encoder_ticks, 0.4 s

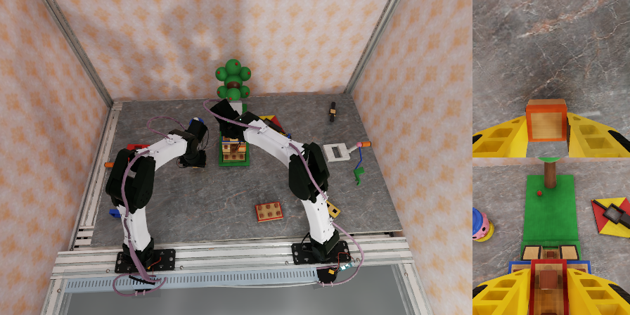R joints 40 120 107 -43 26 34, 452 -19 153, 66 -2 -75, -4 -100 -1, 31. L joints -23 111 76 -43 -4 -20, 364 140 34, 22 -3 -98, -10 -99 0, 31. Camera -175 4 956, 52 -3 -85, -5 -100 0
2502,3417,3270,1555,2349,2438,31,1787,3314,2918,1556,1999,1822,31

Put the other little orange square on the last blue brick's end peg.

2502,3417,3270,1555,2349,2438,0,1728,3191,2769,1760,1877,1696,0
